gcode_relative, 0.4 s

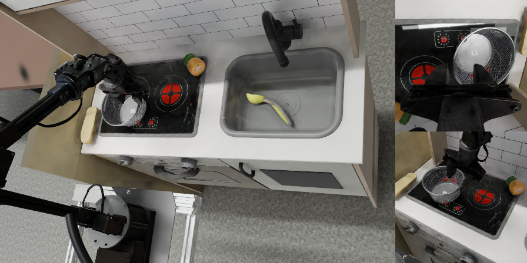R 266 12 82, 1 27 -96, 3 96 27, 36. Camera -17 -503 700, 27 46 -84, 11 -89 -45

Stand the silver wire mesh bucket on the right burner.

G91 G1 X-0.6 Y2.6 Z-5.3 A0.0 B-0.1 C0.1 S35.4
